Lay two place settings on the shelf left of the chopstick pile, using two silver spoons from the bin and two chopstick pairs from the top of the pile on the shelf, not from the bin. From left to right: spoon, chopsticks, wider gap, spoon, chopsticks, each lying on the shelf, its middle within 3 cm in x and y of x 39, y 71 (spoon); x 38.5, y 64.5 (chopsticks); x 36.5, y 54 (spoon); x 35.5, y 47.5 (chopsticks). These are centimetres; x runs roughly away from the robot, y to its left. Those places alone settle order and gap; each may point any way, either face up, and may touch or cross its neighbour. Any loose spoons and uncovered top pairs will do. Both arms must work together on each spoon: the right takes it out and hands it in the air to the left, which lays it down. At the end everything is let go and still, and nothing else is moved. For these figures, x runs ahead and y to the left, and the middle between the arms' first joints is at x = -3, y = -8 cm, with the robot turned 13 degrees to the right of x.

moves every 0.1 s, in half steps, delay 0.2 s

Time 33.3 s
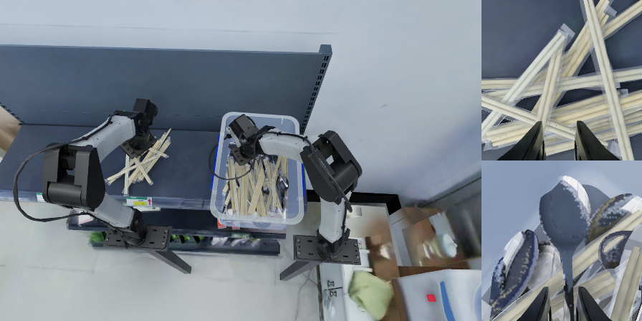C560 R501710379477592533581499558020 L408698377461590519562510578024

L552496517511476494500
L530494512511482496500
L526494512509486498500
L524494511509488498500
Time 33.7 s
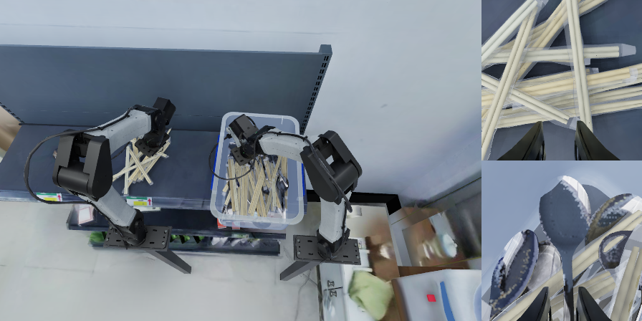C560 R501710379477592533581499558020 L418700379461590518553506585024

L530496514507490497500
L528496512507492497500
L524494511507494497500
L520494510507496497500
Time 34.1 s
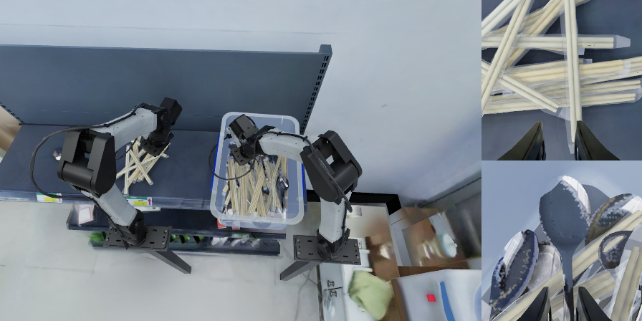C560 R501710379477592533581499558020 L422700379461591516548505588024

L520494510507496497500
L522494511507496497500
L522496511505498497500
L516494510
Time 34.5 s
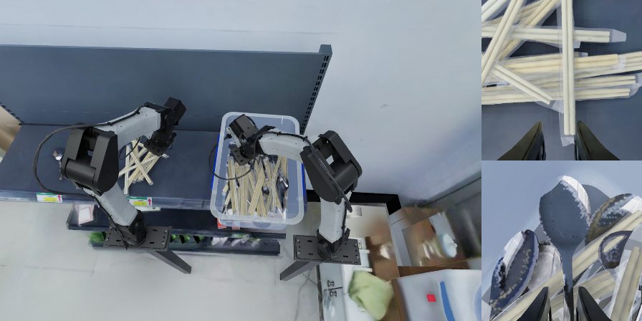C560 R501710379477592533581499558020 L424701380461591516545504589024

L511494508
L509494508
L511494508
L511494508
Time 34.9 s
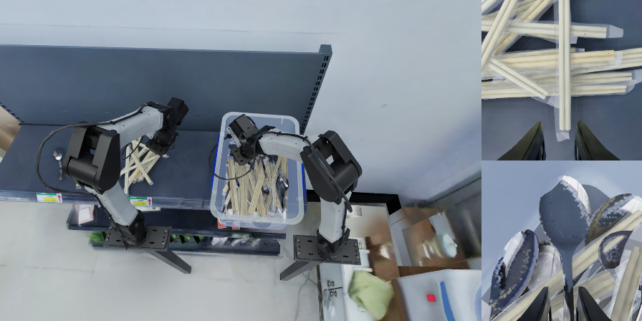C560 R501710379477592533581499558020 L425701380461591516544504590024

L509494508
L505498505
L504498503
L504500503
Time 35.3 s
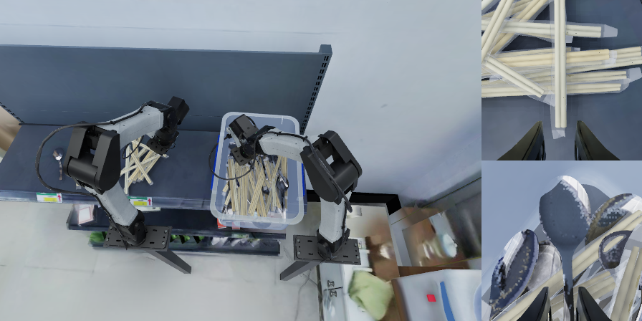C560 R501710379477592533581499558020 L426700381461591517545502589024

L504500503
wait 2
R500500500500500500480
R500500500500500500480
R496500497500500502494
R495500497500498502494
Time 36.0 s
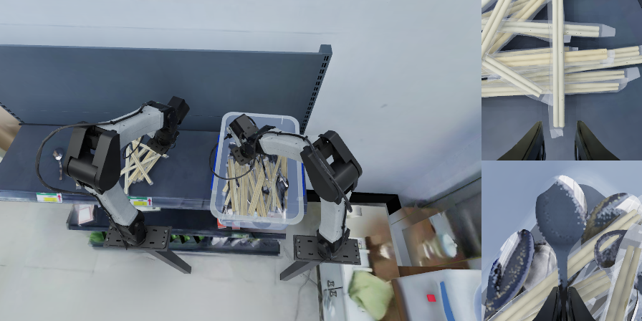C560 R502710379478592533582499558007 L427700381462591517545502589024

R495500497500498502494
R497494495 L498502500
R499490496 L498506500
R499476494 L496518499
R502466492 L495532497
R502460490 L493546494
R504458493 L490552490
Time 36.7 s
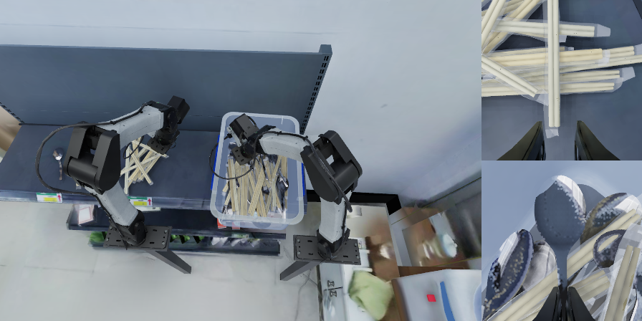C560 R502709379478592533582499558007 L427700382463591519545500589024

R503456496 L491548492
R500458500505500503494 L491536494
R497460504507500504494 L493530494
R495464505507500504494 L493530493
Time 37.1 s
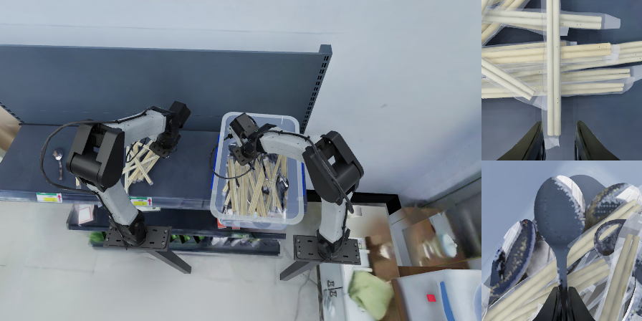C560 R503708377479593530582500558007 L427706382462591519545500589024

R496464507507500504494 L492530490
R496464507507500506494 L490532488
R496466507507500506494 L490526488
R496470507507500504494 L492524488
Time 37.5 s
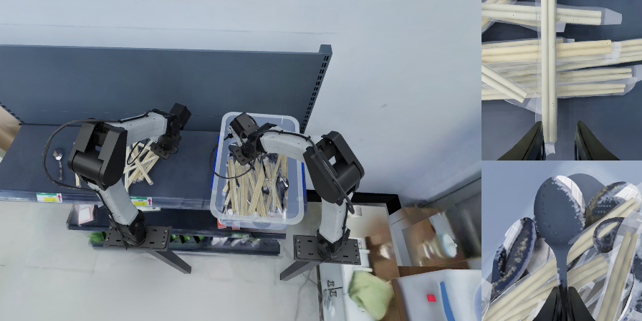C560 R503708377479593530581500558007 L427709382463591520545499589024

R497480505 L492524490
R500492502 L490520488
L489518485495502503500
R502504498 L491514486495502503500
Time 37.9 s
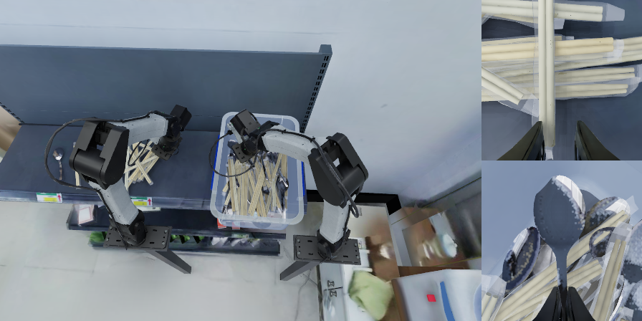C560 R502703378477592533582500558007 L427711382463591520545499589024

L491512486495502503500
L490510488495500503500
L488510487495500503500
L490508488
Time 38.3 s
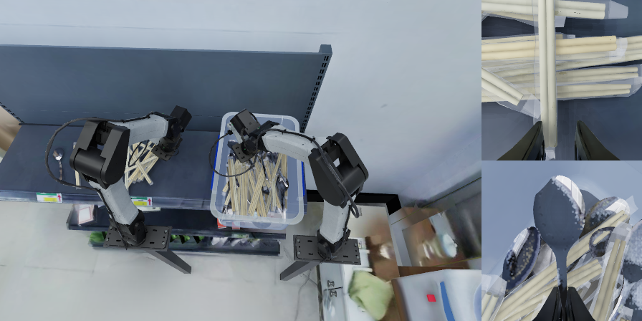C560 R502703378477592533582500558007 L427712382463591520545499589024

L493506493
L495502497
hold
hold
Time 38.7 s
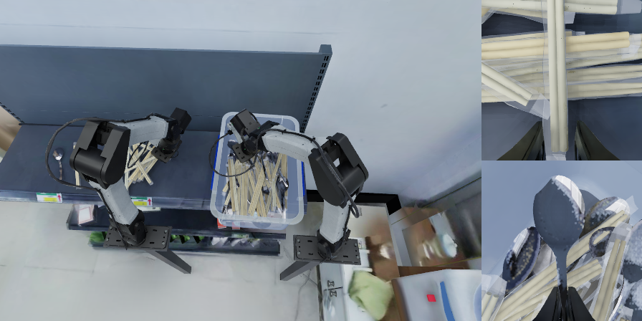C560 R502703378477592533582500558007 L427713381462591519545501589024

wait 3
L498500500500500502477
L500500500500500502477
L500500500500500500492
L498500502500500500492
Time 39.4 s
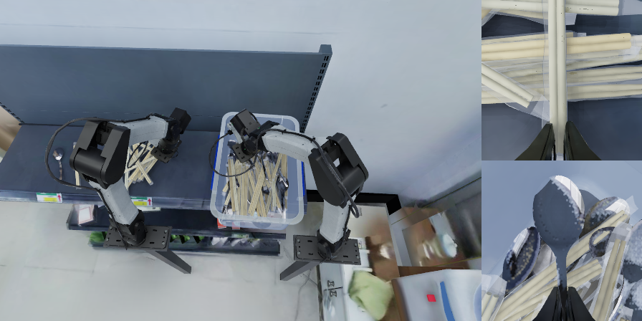C560 R502703378477592533582500558007 L426713381462591518545501589010

L500500500500500500492
R502496498 L500494500
R502490498 L500486500
R503468496 L498466500
R505448495 L498446502
R505420495 L485428505502504500492
R502398498 L474418509504506499492
R501394496503502505494 L450424504504510499492
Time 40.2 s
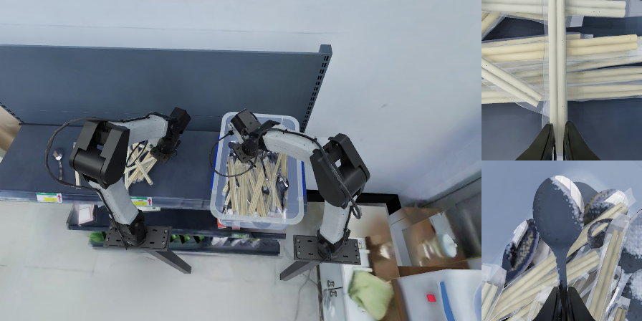C560 R503701377478592531582500558007 L425711380461591516545504589009

R504400491499504504494 L436438501504516499492
R502414488496512509494 L427454497502520498492
R496422489495520515494 L426468493500524498492
R488428489495530525494 L428482491500526498492
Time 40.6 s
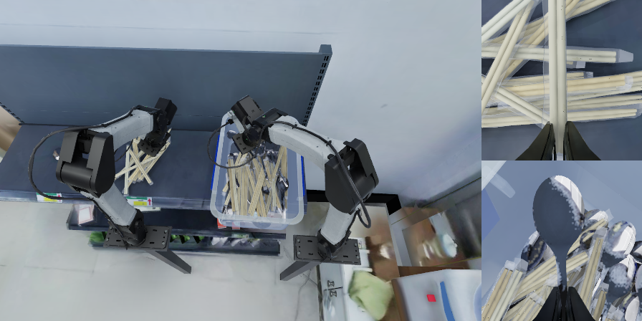C560 R503686377475591535582500558007 L416701380462590518547502588009

R479428492495536534494 L432488494503530496492
R466426495493536542494 L434490494505530495492
R459424502493536545494 L435490499509532496492
R445426507489530551494 L434490503511532494492
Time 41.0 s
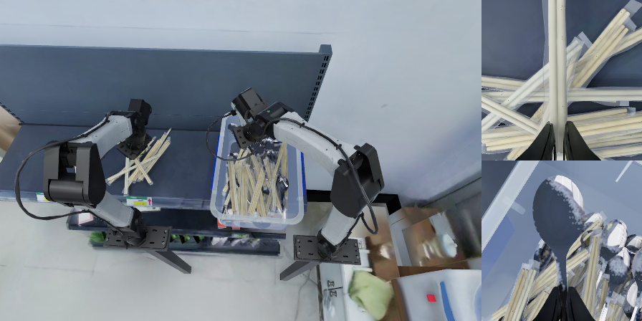C560 R502677377473589537588508546007 L401700376462591517553506585009

R436430511489524555494 L434490505511534496492
R425434515485516560494 L433488509513534497492
R418436520485510564494 L434488511513534497492
R414436523484506566494 L432486513515534497492
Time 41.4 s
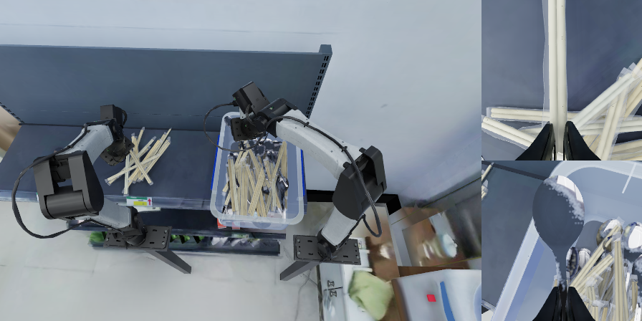C560 R497670377461584538591527532007 L388701371465592518560507580009

R411440526482504566494 L432486514515534499492
R410446530481504563494 L430486514516536499492
R406450530481502563494 L430488514514536501492
R403452527483502564494 L428492514514536501492
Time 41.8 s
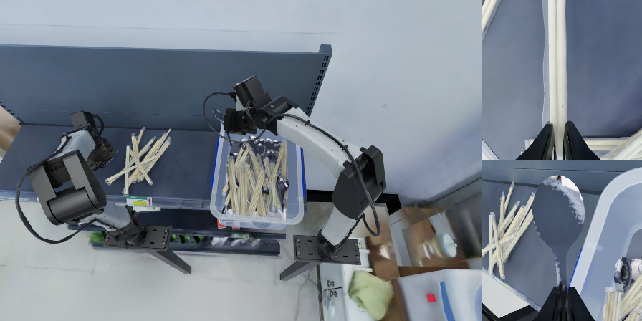C560 R487663379441573535581553524007 L374702367469593521566505575009

R399452524485502562494 L425490517514536501492
R394460519485500560494 L418482522516536503492
R391472514484498558494 L411474526519536506492
R386484507484496556494 L410472528521536506492
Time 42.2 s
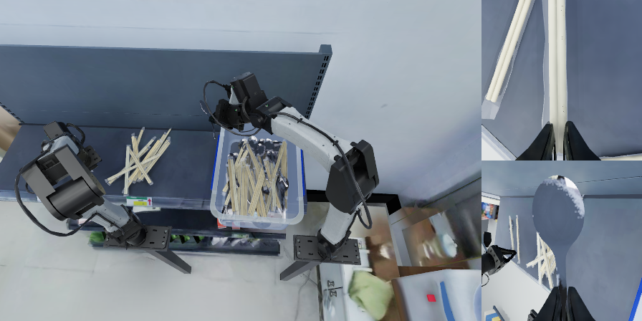C560 R475658383425558533565575516007 L363705362475594522573504568009

R385486503485496554494 L411474525519534506492
R389480506487498554494 L412476523519534506492
R391474506486498556494 L410476520517534508492
R394470507488498557494 L413478517517534506492
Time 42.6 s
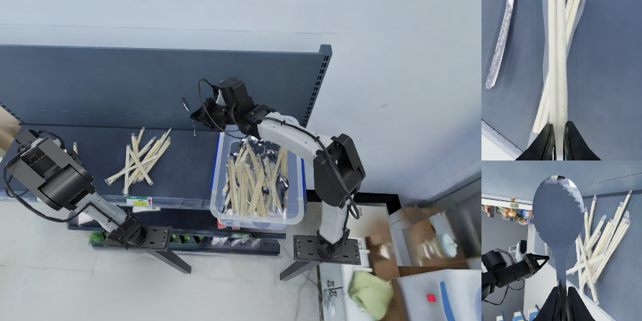C560 R460658384414541530546588509007 L349706359478594526580501560009

R396468507488498557494 L416480513515532505492
R402462508491498555494 L416482511516532503492
R408450510493500554494 L418482510514532503492
R431444510499500547494 L418486510514530503492
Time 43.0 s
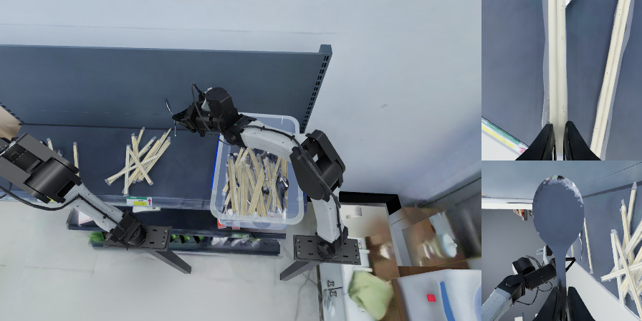C560 R445661384407525528526597501007 L334706357481593530586501551009

R449444510500500539494 L422492510514528503492
R471454510503502527494 L428504512514524503492
R482464509504502519494 L434512513514520503492
R487474505503500513494 L456506517514516501492
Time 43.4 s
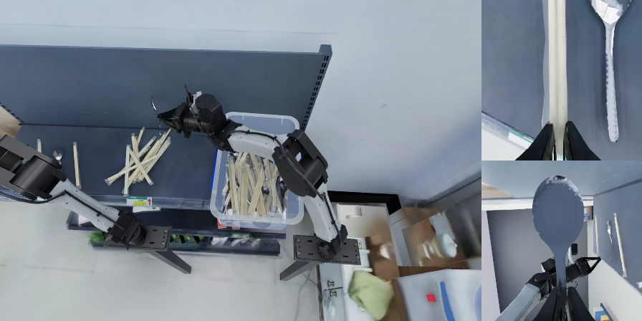C560 R435658384404510527510599497007 L320708354484593532590501543009

R487482503504500511494 L461504521516512503492
R487484503504500509494 L465500521516510503492
R487484503504500509494 L461500522515508505492
R487488501503498507494 L463500521515506505492
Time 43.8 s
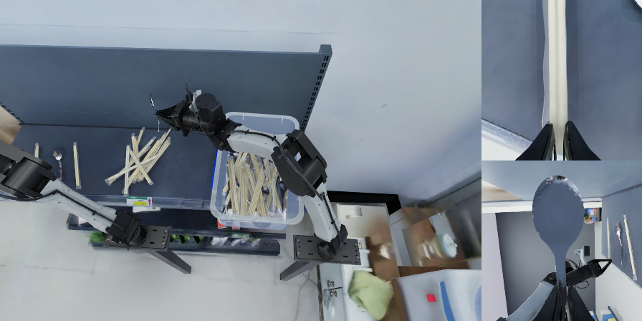C560 R435656385404507528506600496007 L313713353487593533592499539009

R491496502 L471500523515504505492
R498500502 L473498523513504505492
L475502521513504505492
L476504519511504504492
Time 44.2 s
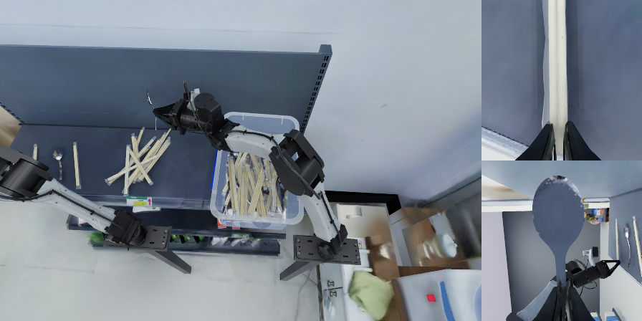C560 R433654386404503528502600498007 L310716353487593535593499538010

L480506516510502502492
L483506515508502502492
L487510514508502502492
L492508511506502501492
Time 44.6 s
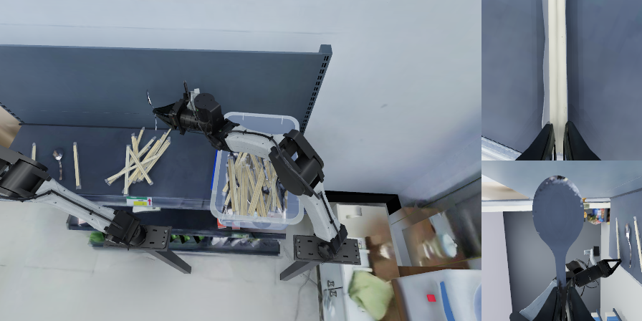C560 R433654386404502528502600498007 L308717354486592537593499537010

L494506509506502501492
L494504509
L496504509
L494504509
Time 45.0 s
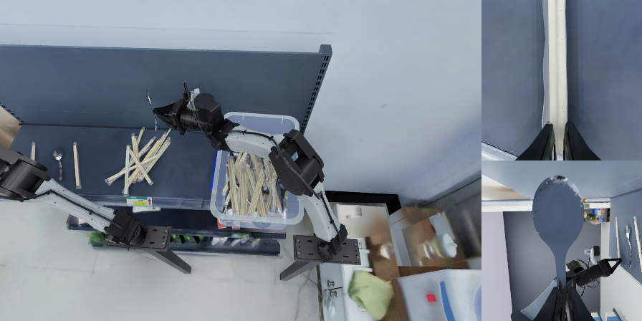C560 R433654386404502528502600498007 L307717354486592538593499537010

L494504509
L496504507
L499502506
L499500504
hold
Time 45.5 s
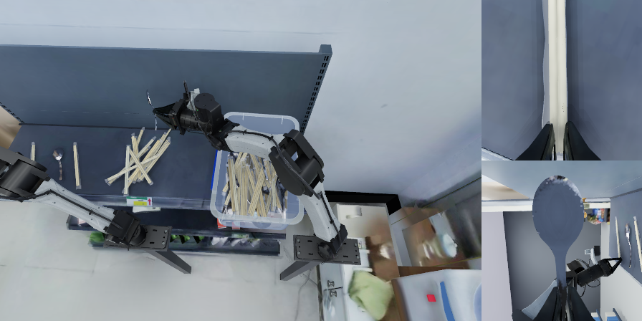C560 R433654386404502528502600498007 L306718355486591539593499536010

hold
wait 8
L502496502500500500534
L502494502500500500534
L502480500500500500524
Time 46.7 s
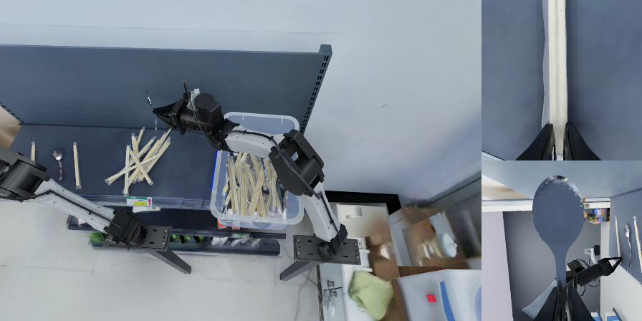C560 R433654385404503528502600498007 L306718355486591539593499536014

L500466500
L508446502504498503500
L516426503505498503500
L531412510510494500500
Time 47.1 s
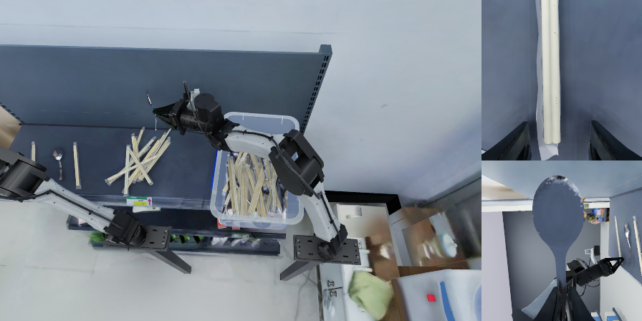C560 R433654385404503528502600498007 L308718354489592539593496536042

L543402517515492499500
L563412523520488492500
L579428531524486484500
L587438534524486481500
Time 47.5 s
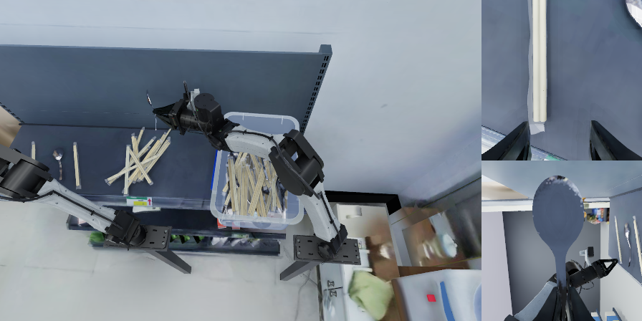C560 R433654385404503528502600498007 L312710354490591540592494538042

L586440536525484479500
L584436536526484481500
L583432535528482481500
L583432535528482481500
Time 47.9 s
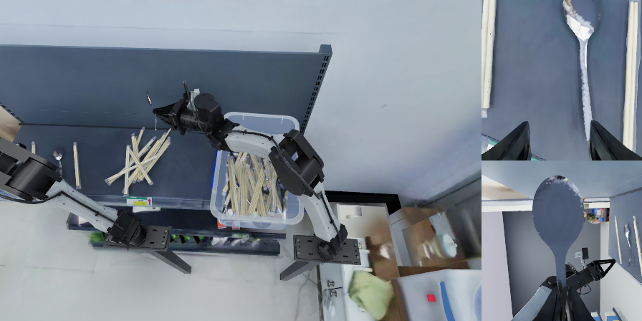C560 R433654385404503528502600498007 L325704358497589546588481543042

L580434537528482481500
L582436537529484479500
L582438537529484479500
L580438537529482479500
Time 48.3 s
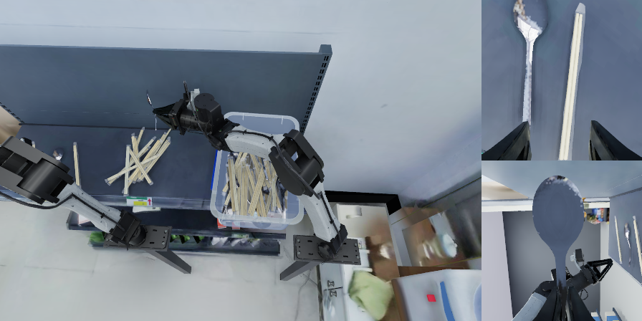C560 R433654385404503528502600498007 L337697361502584555582468547042

L578438537528482481500
L576436536528482481500
L576438536528482481500
L576438536528482481500
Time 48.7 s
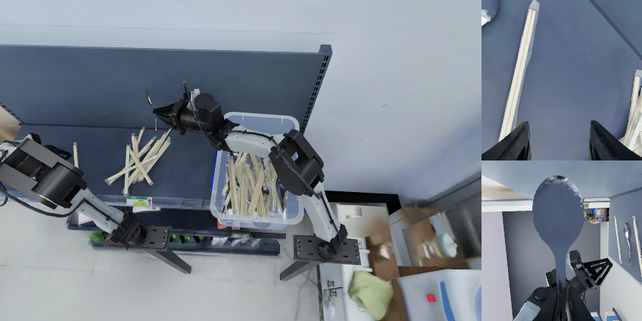C560 R433654385404503528502600498007 L350691365507578562574454549042

L576440536528484481500
L574438536530484482500
L572440535531482480500
L573440533531484480500
